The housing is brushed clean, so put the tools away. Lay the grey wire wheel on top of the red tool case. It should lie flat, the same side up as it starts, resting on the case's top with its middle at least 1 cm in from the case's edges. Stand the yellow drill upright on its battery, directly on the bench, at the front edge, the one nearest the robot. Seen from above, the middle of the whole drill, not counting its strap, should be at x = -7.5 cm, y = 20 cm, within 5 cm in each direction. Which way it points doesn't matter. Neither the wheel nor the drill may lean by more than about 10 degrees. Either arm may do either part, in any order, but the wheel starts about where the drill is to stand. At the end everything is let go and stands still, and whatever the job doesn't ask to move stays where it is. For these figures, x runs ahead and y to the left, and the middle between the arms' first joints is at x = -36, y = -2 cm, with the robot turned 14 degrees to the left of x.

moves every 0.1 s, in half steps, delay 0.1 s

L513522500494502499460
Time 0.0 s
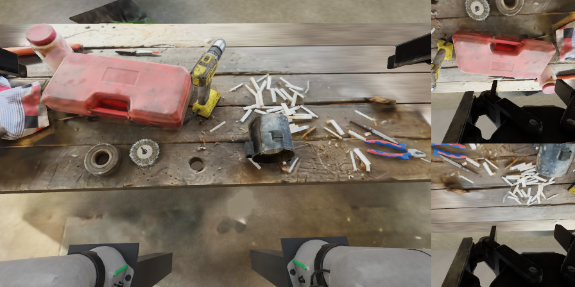C565 R590570323500586551400501500088e578533172 L407574319498588548400499498088e427531170

L524546501487504500460
L538570502483506501460
L549584506482508500469
L557588509482508500483
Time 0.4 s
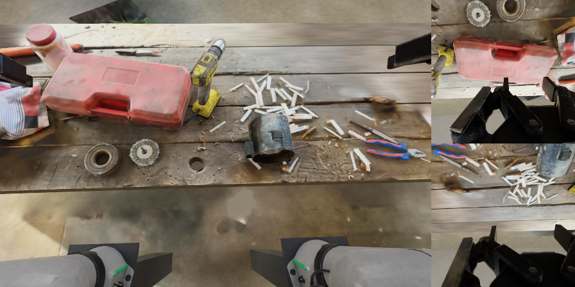C565 R590570323500586551400501500088e578533172 L409580318498590543400498500052e427530171

L547566513489504499494
L548564514487504497500
L551568515487504497500
L556578514485504497500
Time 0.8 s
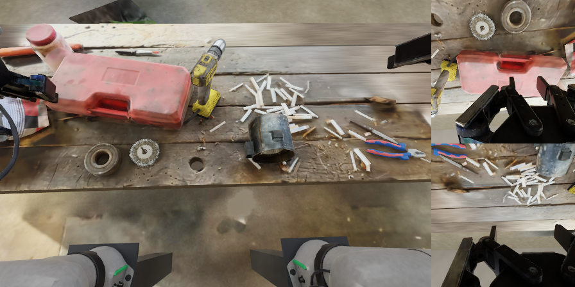C565 R590570323500586551400501500088e578533172 L415591318498594535400497503040e426526175

L550566513487504497500
L553570513486504496500
L553572513485504497500
L558580514482504497500
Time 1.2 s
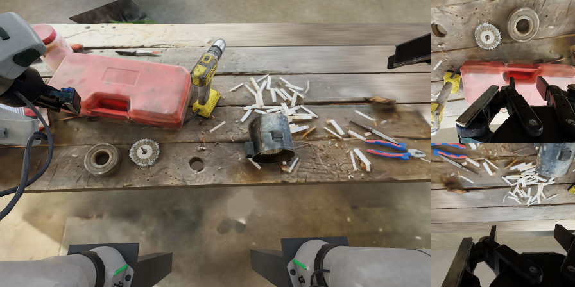C565 R590570323500586551400501500088e578533172 L420602318499596528400497506040e424521182

L550568513485504497500
L553572513485504497500
L553574513485504497500
L558582514485504497500
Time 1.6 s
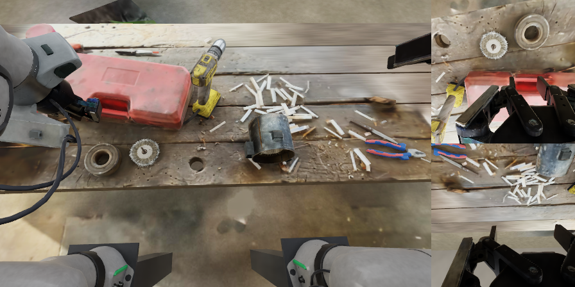C565 R590570323500586551400501500088e578533172 L426612319499598520401497510040e424515191

L550568513487504497500
L550574513486504496500
L549578511485502497500
L553584513485502497500
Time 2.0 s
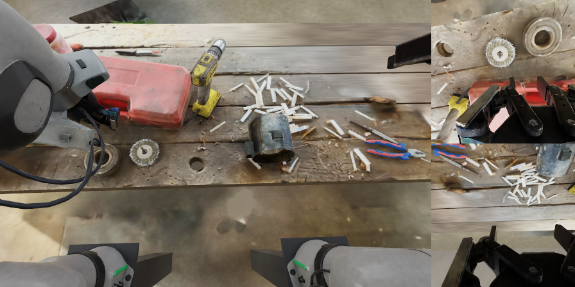C565 R590570323500586551400501500088e578533172 L432623319499599513401497513040e424510202

L547570513487502497500
L547574516487502497500
L543574517487502497500
L541576518487500497500
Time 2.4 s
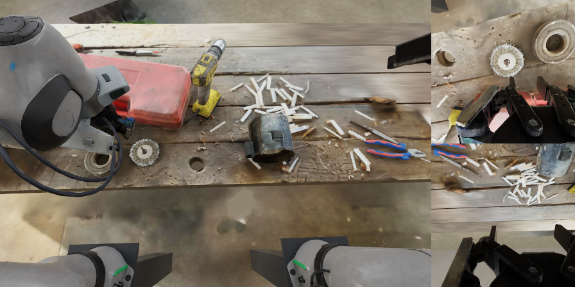C565 R590570323500586551400501500088e578533172 L436635318499600507401498516040e424507215

L538572518489500496500
L533552517492500496500
L527544517495498497500
L523534515
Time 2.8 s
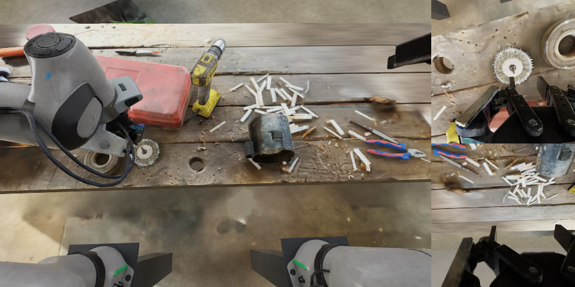C565 R590570323500586551400501500088e578533172 L439645319499600501402499517040e426505227

L520530515
L517528512
L517526512
L516524510
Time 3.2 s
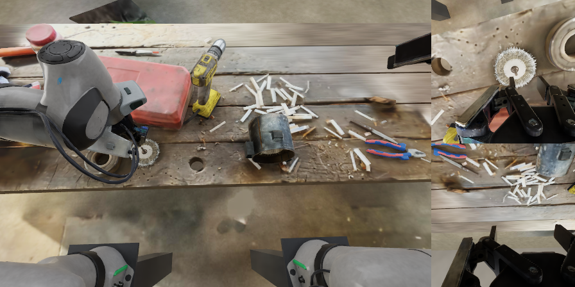C565 R590570323500586551400501500088e578533172 L440649319499600500401499517040e426505233

L516524510499498498500
L516524510
L516520510
L515514511
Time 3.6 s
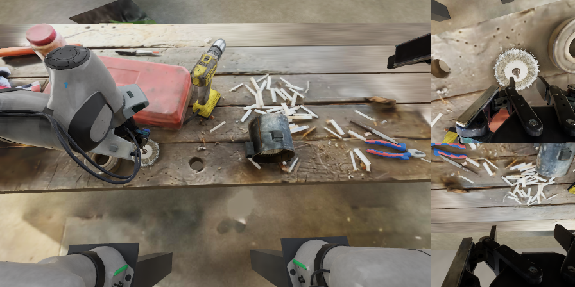C565 R590570323500586551400501500088e578533172 L440652319499600500402499517040e427505237

L513508513
L513504513
L512502511
L512502511
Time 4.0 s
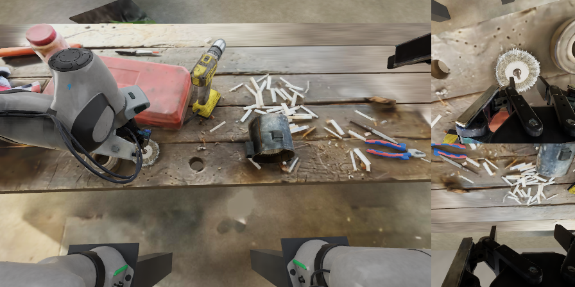C565 R590570323500586551400501500088e578533172 L441653319499600499401499517040e427506239

L512502511
L512502511
L512502511
L512502511
L511502509
L508502506
L505502503
hold
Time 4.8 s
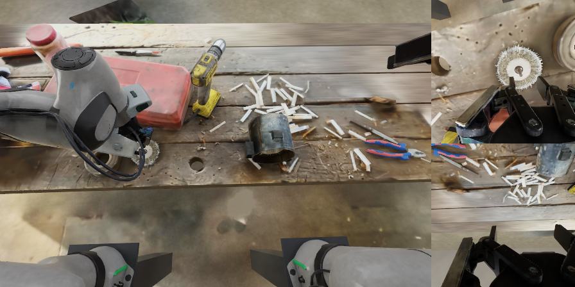C565 R590570323500586551400501500088e578533172 L442653320499600500401499517040e427506240

hold
hold
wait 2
L500516500
L500532500
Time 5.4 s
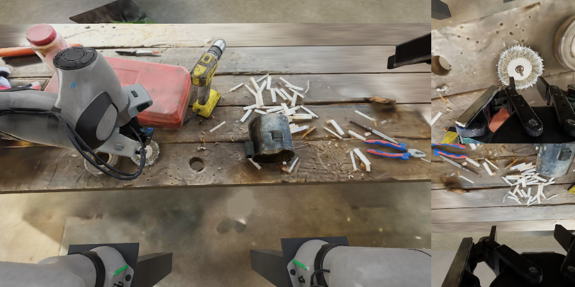C565 R590570323500586551400501500088e578533172 L442654321500600500401500516040e427506241

L500546497
L499554496
L498552494
L498544494
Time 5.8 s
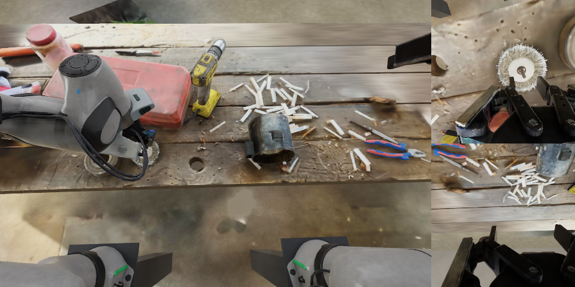C565 R590570323500586551400501500088e578533172 L443659321500600500401500516040e428507246

L497534497
L496526498
L496520501
L494520502
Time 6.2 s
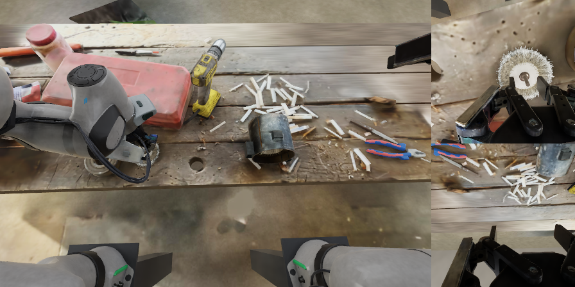C565 R590570323500586551400501500088e578533172 L443664320501600500401501515040e429508252

L494520502
L494516502
L494512502500504503460
L493506504500504503460
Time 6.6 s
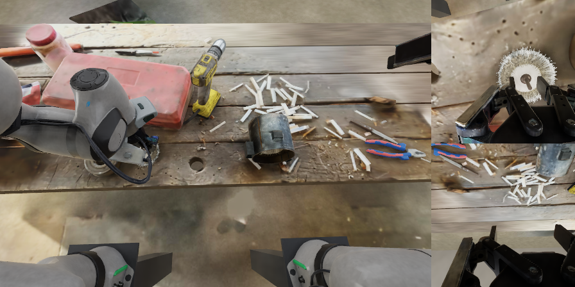C565 R590570323500586551400501500088e578533172 L443666320501600500401501515039e429509255

L493502504500504503462
L493500504501504502477
L493502501500504503491
L493502501
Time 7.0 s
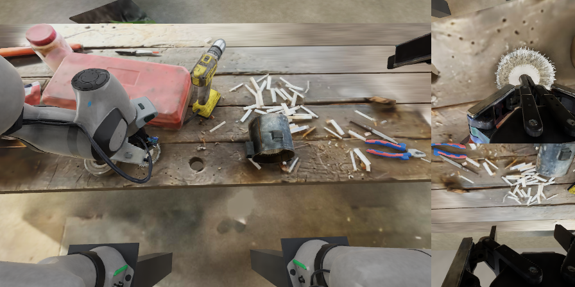C565 R590570323500586551400501500088e578533172 L443667321501600499401501515005e429509256

L493500501
L493500501
L493500501
L493500501
L493500501
L493500501
L493502501
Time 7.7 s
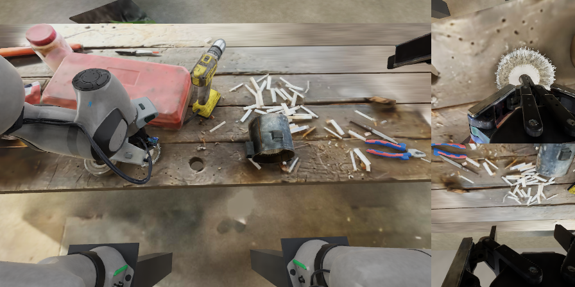C565 R590570323500586551400501500088e578533172 L443667321500600500401501516003e429509256

L492502499
L492502499
L492502499
L492502499
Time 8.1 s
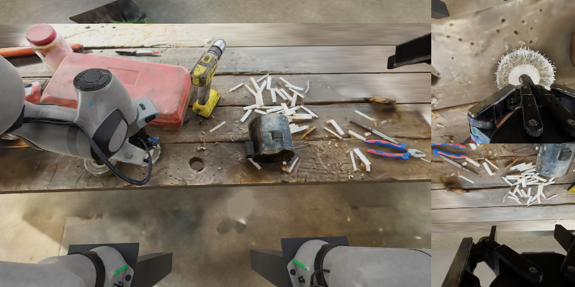C565 R590570323500586551400501500088e578533172 L443667321500600500401500517003e429509256

L492502499
L492502499
L493500501
L494500499
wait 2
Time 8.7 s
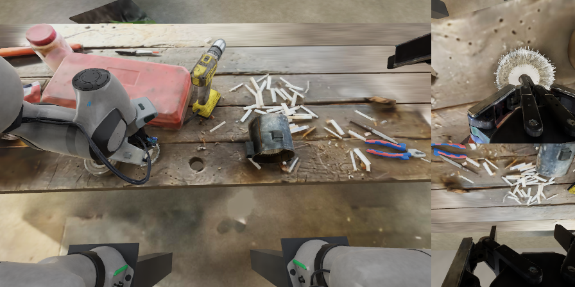C565 R590570323500586551400501500088e578533172 L443667321500600500401500516003e429509256

hold
L499472498
L499444498
L500402503
L502362506
L504336520
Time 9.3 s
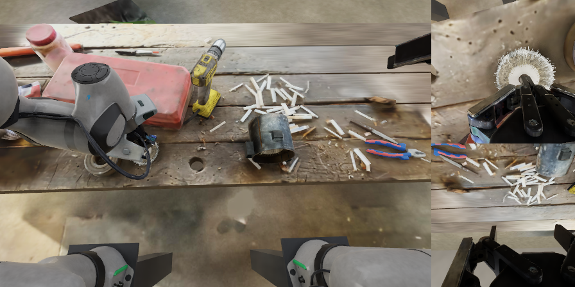C565 R590570323500586551400501500088e578533172 L442663321499600497401499516003e428508252

L507326530507500496497
L513346549506502495497
L518374566505502493497
L520420549502502493497
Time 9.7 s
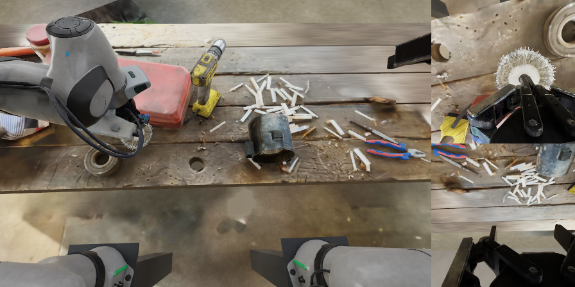C565 R590570323500586551400501500088e578533172 L441643328497600499401497515003e427505237

L519456529501502492497
L519480507499504493497
L519490497499504493497
L519492495499504493497
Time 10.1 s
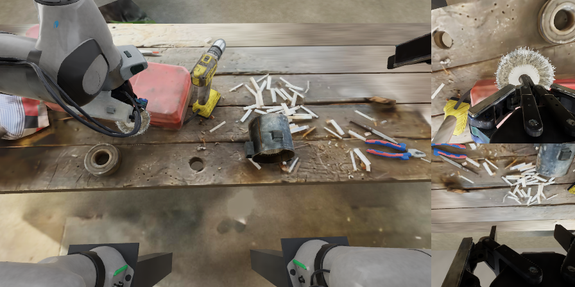C565 R590570323500586551400501500088e578533172 L441636334497600501401497515003e427505236

L520492496499504493497
L520492496499502493497
L520492496499502493497
L522490526499506493497
L525490555499508493497
L524490560498508494497
L525492580496510493497
L525494589495512494497
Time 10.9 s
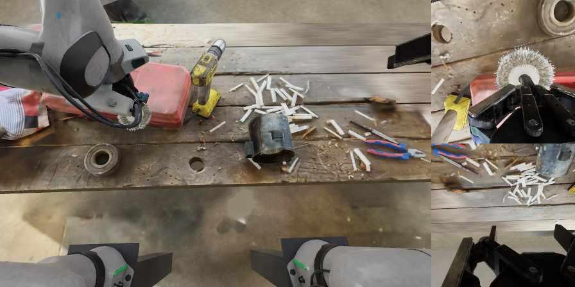C565 R590570323500586551400501500088e578533172 L442635339497600501401497517003e427506240

L525494599498512494497
L526494606498514494497
L527492608497514497497
L527492608497514497497
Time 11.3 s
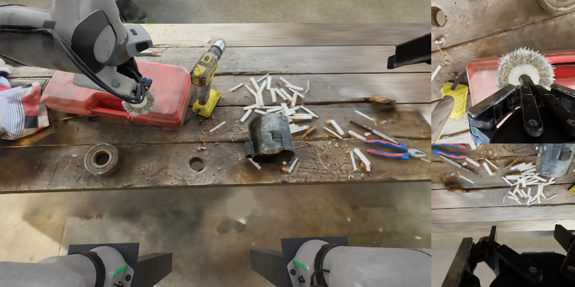C565 R590570323500586551400501500088e578533172 L443635350498600501402498520003e427507249

L528504599497514497497
L525514586497514497497
L523522572497512497497
L522520557497512497497
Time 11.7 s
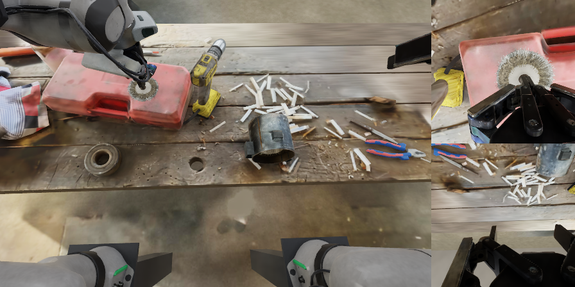C565 R590570323500586551400501500088e578533172 L444637366499600500403499524003e428512263

L522512542499510498497
L522508529500508497497
L521506516500508497497
L522504510500508497497
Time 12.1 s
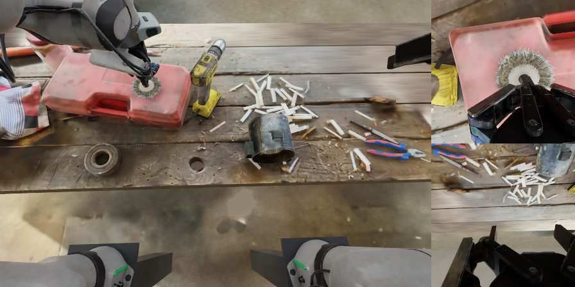C565 R590570323500586551400501500088e578533172 L444642371499600499403499526003e428516270

L520504509502508499497
L522504510503508497497
L523504512503506497497
L523506512505506496497
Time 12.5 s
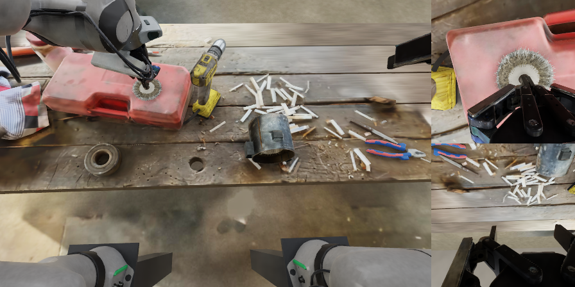C565 R590570323500586551400501500088e578533172 L444644371498600498404499527003e429517272

L523506512505506496497
L523506512505506496497
L522504510503506497497
L522504510503506497497
L522504508502506496497
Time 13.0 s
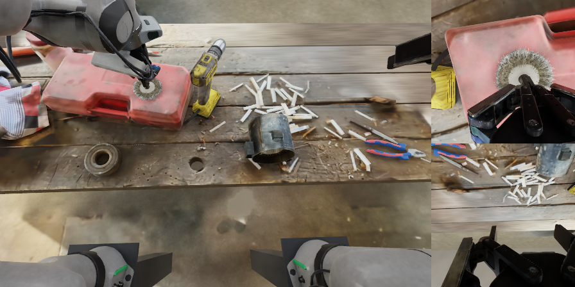C565 R590570323500586551400501500088e578533172 L444644372499600499404499527003e429517272

L522504508502506496497
L522504508502504496497
L522504508
L522504508
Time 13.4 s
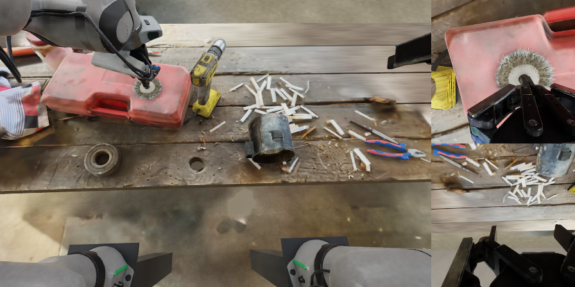C565 R590570323500586551400501500088e578533172 L444644372499600499404499528003e429517272

L522504508
L522504508
L521504506
L522504505
L521504503
L521504503500504497540
L521502503500504497540
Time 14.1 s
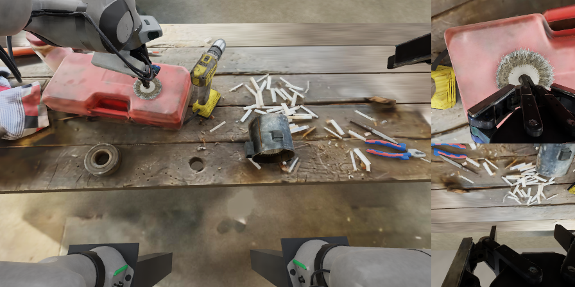C565 R590570323500586551400501500088e578533172 L444644372499600499404499528004e429517272

L521502503500504497540
L521498503500502497540
L521470503502502496540
L521448500500502497540
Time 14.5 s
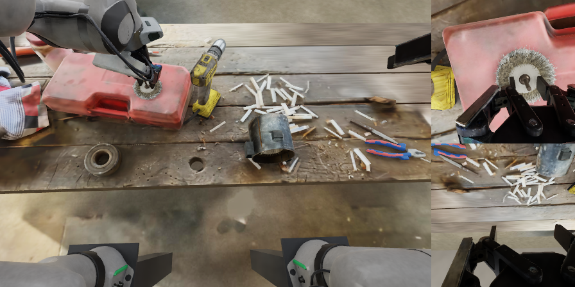C565 R590570323500586551400501500088e578533172 L444646373499600499404499528046e429518273

L520404499500504497537
L519368492500506497525
L523336484499508498513
L522364476500506497500
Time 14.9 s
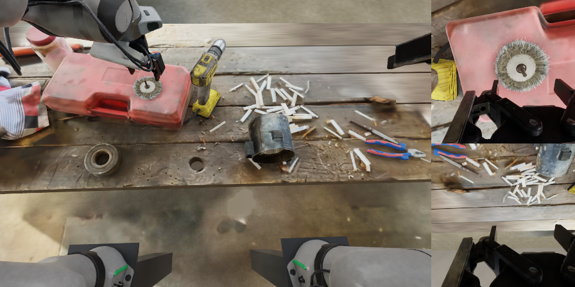C565 R590570323500586551400501500088e578533172 L445638376499600500404499529087e429517271

L528360471499508496500
L552370469497510497500
L577366470496512495500
L601386471496510495500
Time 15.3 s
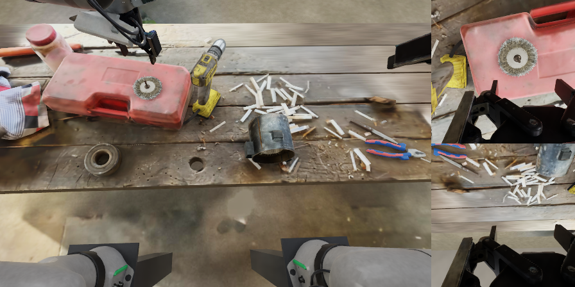C565 R590570323500586551400501500088e578533172 L447620376498600501405497532088e429513264

L613410470498510494500
L615436469496508495500
L615460469496506495500
L615474472496504495500
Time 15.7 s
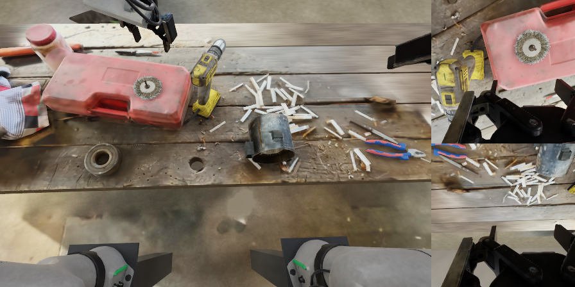C565 R590570323500586551400501500088e578533172 L460609375498600502407498538088e431512262

L613484476496504495500
L614494480495504497500
L607498484495504497500
L596498487494502499500
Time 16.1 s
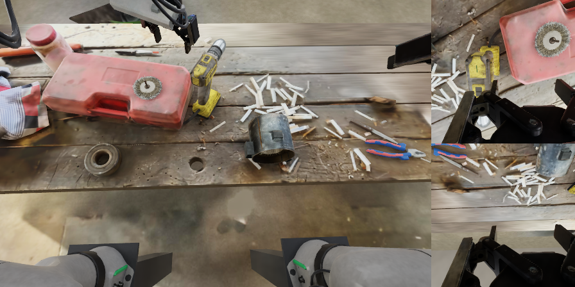C565 R590570323500586551400501500088e578533172 L475608373499600502409499541088e434513263

L582496489494502499500
L556490489
L546488490
L539486488
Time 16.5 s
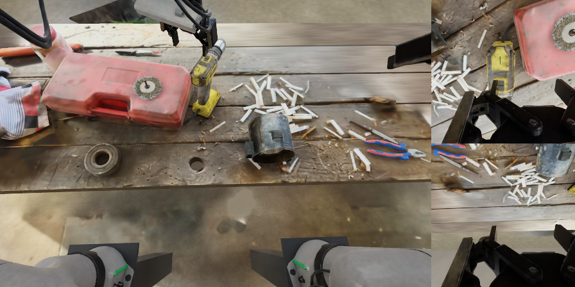C565 R590570323500586551400501500088e578533172 L485610373501600501409500542088e436515266

L541484487
L540484485
L538486486
L535486486498502501500
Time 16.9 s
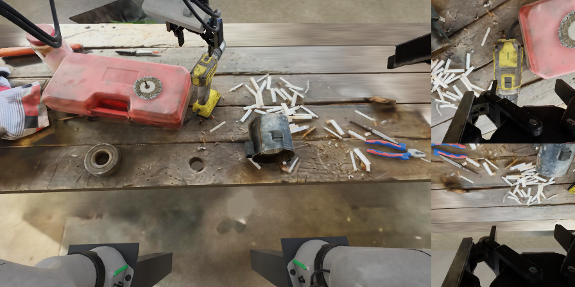C565 R590570323500586551400501500088e578533172 L489610373501600500409501542088e437515267

L533486486
L533486486
L528484487
L524484488
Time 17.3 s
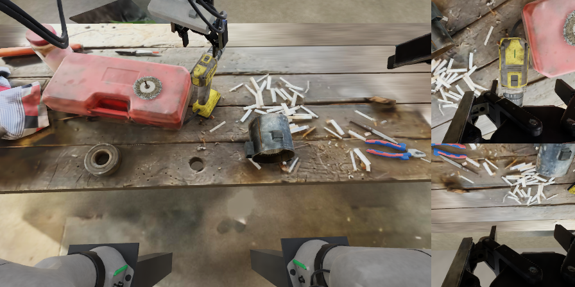C565 R590570323500586551400501500088e578533172 L492611372501600500410501543088e438516268

L519484489
L515484487
L515484487
L515484487
L515484487
L515484487
L515484487
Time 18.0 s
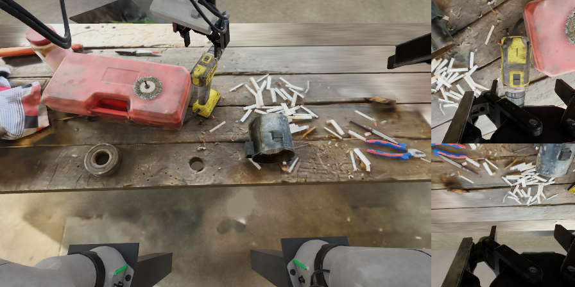C565 R590570323500586551400501500088e578533172 L493611373501600500410501543088e439516268

L513486487
L508488491
L502494493
L497496497
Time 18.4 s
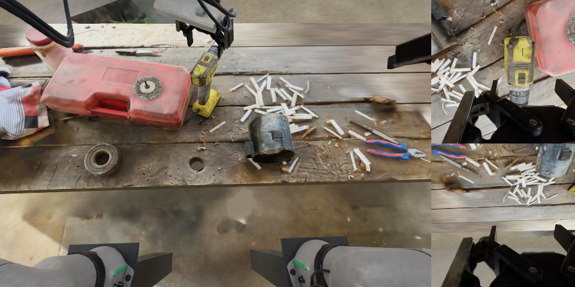C565 R590570323500586551400501500088e578533172 L495609371501600500410500543088e439516268

L496498495
L496498495
L497498497
L497498497
L497498497
L497498497
L497498497
L497498497
L497498497
L497498497
L497498497
L497498497
L497498497
L499518498
L499538498
L499560498
L502572499500502500500
L504572502
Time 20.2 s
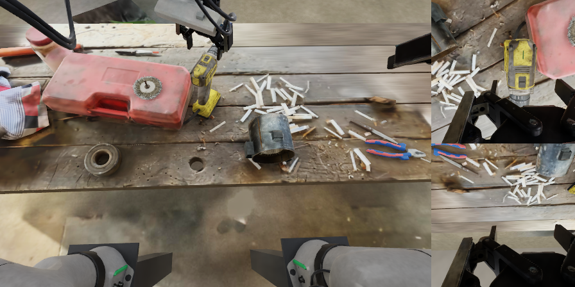C565 R590570323500586551400501500088e578533172 L495612371500600499410500543088e439517269

L505564503
L505544503
L505536503
L503530503
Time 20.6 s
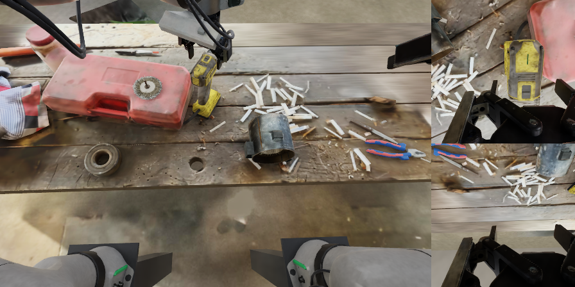C565 R590570323500586551400501500088e578533172 L495620371499600498410500543088e440518271

L503528503
L503530503
L503532503
L504534502
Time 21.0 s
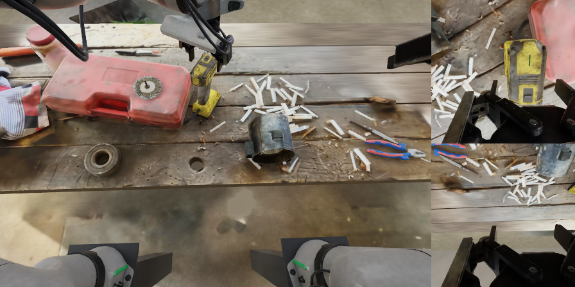C565 R590570323500586551400501500088e578533172 L495623371499600498410500544088e440519272

L504530502
L501524502504500499460
L501518502504500499460
L501514502504500499460
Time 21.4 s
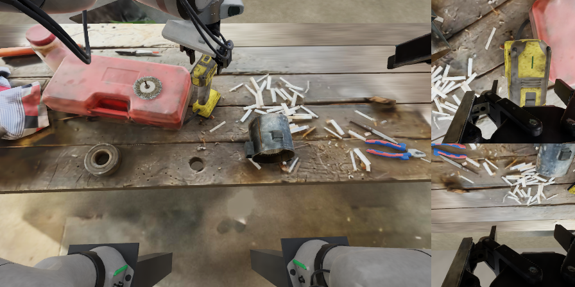C565 R590570323500586551400501500088e578533172 L495625371499600498410500544079e441519273

L501512502504500499460
L501512502504500499460
L500512503503500497460
L500512503503500497460
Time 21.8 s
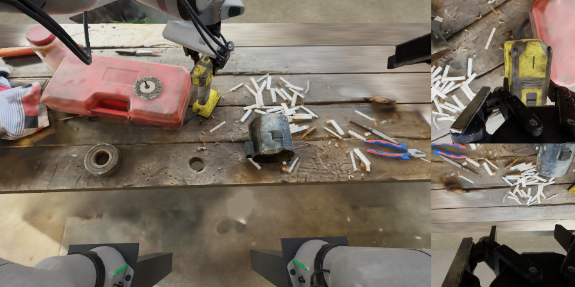C565 R590570323500586551400501500088e578533172 L495625371499600498410500544058e441519273

L500512503
L500512503
L500512503
L500512503
L500512503
L500512503
L500512503
L500512503
L500512503
L500512503
L500512503
L500512503
L500478503
L500446503
L500404503
L500362503
L500364503
L503370503505500496490
L505388503506500495490
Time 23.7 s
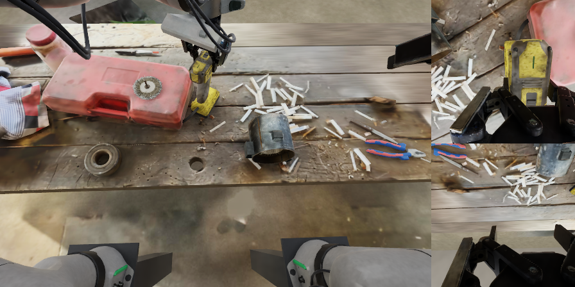C565 R590570323500586551400501500088e578533172 L495621371498600497410499543058e441519273

L504406499506500495490
L505418496505500496490
L505420496505502496490
L505420496505500496490
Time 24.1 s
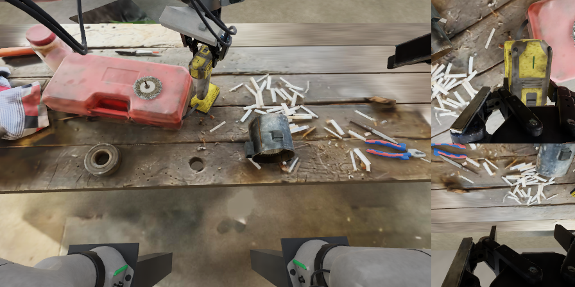C565 R590570323500586551400501500088e578533172 L495618371498600497410499543058e440518271

L506420498506500495490
L506420498506500495490
L500418479506500495490
L496418461506502495490
L489416434506500495490
L481414409508500494490
L484412412506500492490
L482412403508500491490
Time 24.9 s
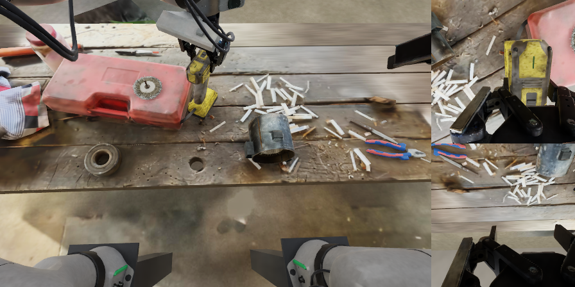C565 R590570323500586551400501500088e578533172 L493618365496600496410498544058e439516267

L479414400509500489490
L483420408511500491490
L479422403512500490490
L476424400512502490490
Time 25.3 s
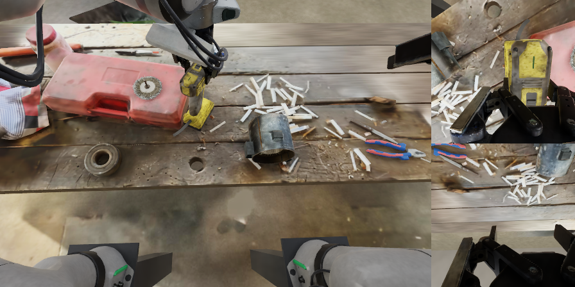C565 R590570323500586551400501500088e578533172 L489616353497600496410499543058e436510256

L477426407511502488490
L473426405511502488490
L470426405512502490490
L472428414514502488490
